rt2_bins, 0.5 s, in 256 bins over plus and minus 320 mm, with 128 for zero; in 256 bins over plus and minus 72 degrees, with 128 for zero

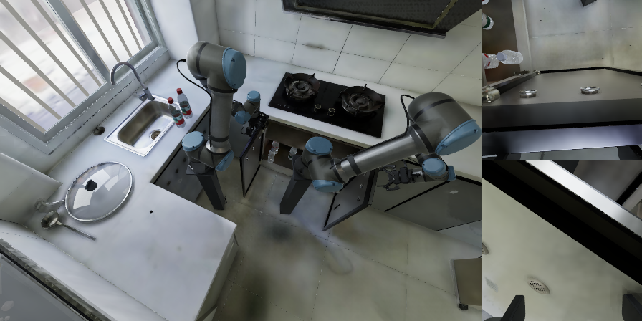R 10 -744 616, 20 70 -69, 93 7 35, 87. L 299 12 665, -1 -3 -100, -90 43 0, 87. Camera -551 0 1698, 51 7 -86, 7 -100 -4

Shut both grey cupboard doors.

0 130 137 127 125 113 132 1 124 118 127 115 134 148 0
